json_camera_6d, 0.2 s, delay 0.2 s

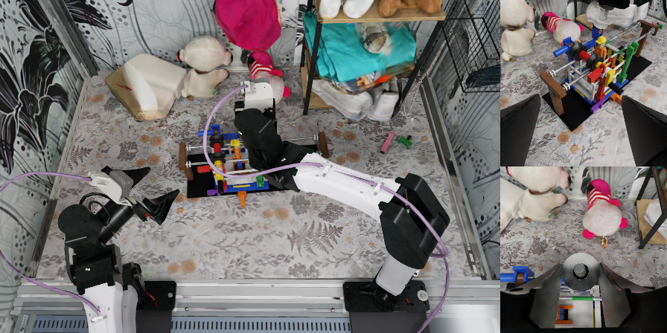R 8 -131 890, -10 -74 66, 99 -12 2, 40. L -204 34 823, 62 -70 35, 78 54 -32, 89. Camera 963, -3 -49 -87
{"right": {"position": [0.008, -0.131, 0.890], "rotation": [-0.060, -0.661, -0.748, 0.993, -0.116, 0.022], "gripper": 0.040}, "left": {"position": [-0.204, 0.034, 0.823], "rotation": [-0.039, -0.471, -0.881, 0.781, 0.535, -0.321], "gripper": 0.089}}

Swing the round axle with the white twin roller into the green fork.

{"right": {"position": [0.015, -0.089, 0.896], "rotation": [-0.072, -0.697, -0.714, 0.994, -0.112, 0.009], "gripper": 0.037}, "left": {"position": [-0.204, 0.034, 0.823], "rotation": [-0.039, -0.471, -0.881, 0.781, 0.535, -0.321], "gripper": 0.090}}
